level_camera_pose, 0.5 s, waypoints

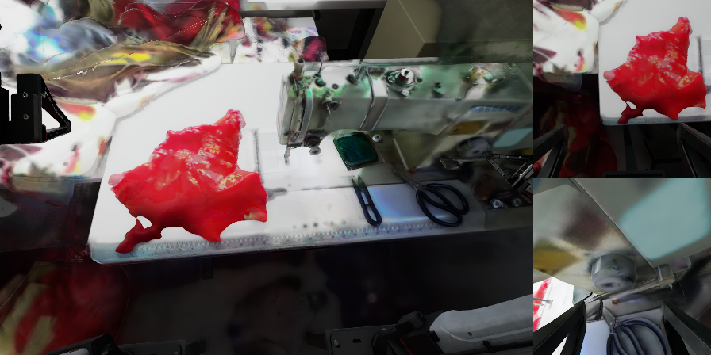R 490 444 288, -36 42 83, 81 59 5, 65. L -283 252 205, -2 89 46, 100 -1 7, 98. Camera 564, 3 87 49, 100 -3 0
R623611322464542583581559505065 L429563301498589546600499507098

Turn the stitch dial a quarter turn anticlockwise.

R623610327466539585581558506064
